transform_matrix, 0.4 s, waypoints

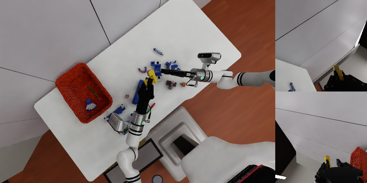R 418 -95 266, 61 73 30, 45 0 -89, 27. L 429 -13 288, 60 -78 17, -52 -23 82, 12. Camera 381 80 825, 8 -6 -100, -61 -79 0
right matrix: 0.657 0.447 0.607 0.418 -0.678 -0.001 0.735 -0.095 0.330 -0.894 0.303 0.266; gripper: 0.027
left matrix: 0.606 -0.521 0.602 0.429 0.581 -0.227 -0.781 -0.013 0.543 0.823 0.165 0.288; gripper: 0.012

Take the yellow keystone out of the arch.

right gripper: 0.026
left matrix: 0.560 -0.677 0.478 0.395 0.207 -0.444 -0.872 0.032 0.802 0.587 -0.109 0.286; gripper: 0.000
